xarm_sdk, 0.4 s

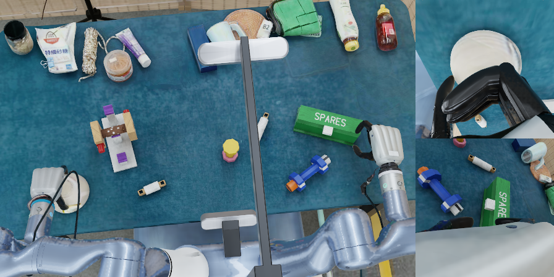R 321 -374 155, 43 55 -71, 90 -21 38, 32, tips -7 94 118, -23 118 144, -25 79 89, -39 79 74, -58 82 68. L 275 444 41, 0 -31 -95, 100 3 -1, 93, tips 8 70 140, 21 154 145, 24 77 86, 39 75 74, 56 75 66. Camera -133 70 1474, 35 -3 -94, -8 -100 0
right.set_servo_cartesian([321.0, -374.4, 154.8, 151.7, -36.0, 94.4])
right.set_gripper_position(264)
right.move_thumb(-6.7, 94.2, 118.2)
right.move_index(-22.6, 117.7, 144.0)
right.move_middle(-24.7, 79.2, 88.7)
right.move_ring(-39.1, 79.3, 73.8)
right.move_little(-57.5, 82.3, 68.0)
left.set_servo_cartesian([275.5, 444.5, 40.7, -179.2, 18.3, 91.9])
left.set_gripper_position(783)
left.move_thumb(7.6, 70.3, 139.9)
left.move_index(20.7, 154.1, 144.6)
left.move_middle(24.1, 77.2, 86.2)
left.move_ring(39.4, 74.6, 74.2)
left.move_little(56.2, 75.5, 65.9)

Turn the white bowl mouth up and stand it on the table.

right.set_servo_cartesian([325.9, -286.8, 152.0, 155.1, -47.4, 100.5])
right.set_gripper_position(246)
right.move_thumb(-6.8, 94.0, 118.3)
right.move_index(-22.6, 118.0, 144.0)
left.set_servo_cartesian([276.0, 400.7, 83.8, -173.7, 27.2, 101.8])
left.set_gripper_position(411)
